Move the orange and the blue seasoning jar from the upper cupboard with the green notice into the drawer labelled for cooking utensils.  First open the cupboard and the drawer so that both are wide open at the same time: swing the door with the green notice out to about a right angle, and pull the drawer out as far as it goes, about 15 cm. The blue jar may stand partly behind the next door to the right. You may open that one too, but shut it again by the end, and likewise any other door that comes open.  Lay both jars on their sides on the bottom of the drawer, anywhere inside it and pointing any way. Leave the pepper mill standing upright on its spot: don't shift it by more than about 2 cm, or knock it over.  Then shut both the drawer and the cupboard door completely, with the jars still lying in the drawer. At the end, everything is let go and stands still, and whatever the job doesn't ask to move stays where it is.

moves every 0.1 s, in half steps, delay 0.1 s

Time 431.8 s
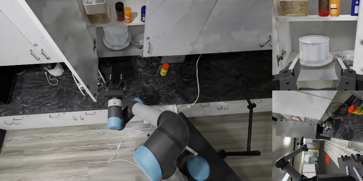C566 R473698368496505600600501504053

R597400713531490500511
R587408707530492502513
R579418700527492502510
R565432668523494501508
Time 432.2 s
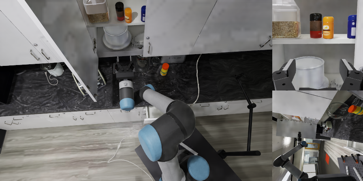C566 R485687393492492599600500508065

R553446636517496501506
R536464593510498501500
R522478558506498500500
R513488532
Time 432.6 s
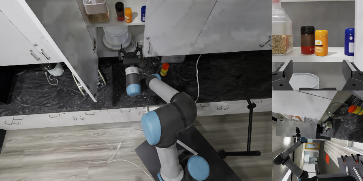C566 R491680410490484598599500510071

R507494516
R505498510
R503500505
R502500504
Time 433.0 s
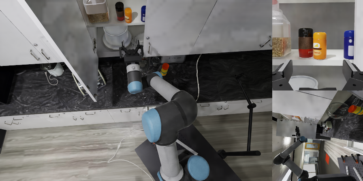C566 R492679413489483598599500511072

hold
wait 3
R502500520502496501500
R505500538502490501500
R509498576502480501500
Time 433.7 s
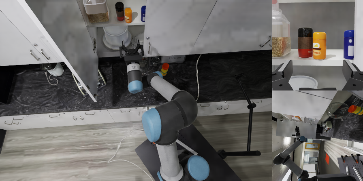C566 R492679414489483598599500511072

R512498607500472500500
R515496628500466500500
R517496638500464500500
R515496622500468500500
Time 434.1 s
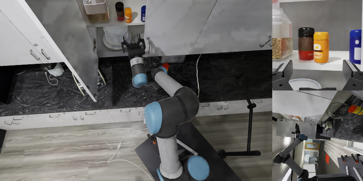C566 R493678425479483596598500521072

R513496603500474500500
R509498570500482500500
R506500542500488500500
R505500522500494500500
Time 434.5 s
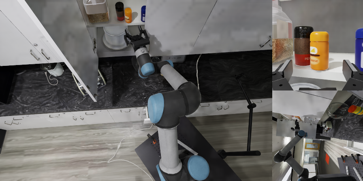C566 R495678438468483593595500533072

R502500510
R500500506
hold
hold
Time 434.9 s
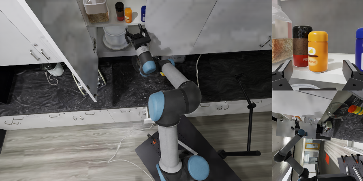C566 R495678440466483593594500534072

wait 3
R493498520
R486494541
R478490563
R473486579
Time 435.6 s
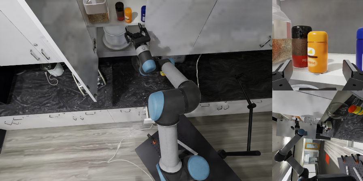C566 R495678442466483593594500534072

R467486585
R466484587
R467486579
R469486574
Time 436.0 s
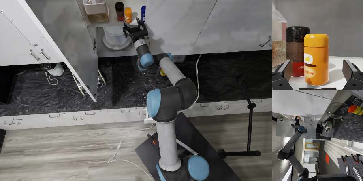C566 R492676452466483593594500534072

R477490552500500500460
R483494533500500500460
R489496517500500500460
R492498506
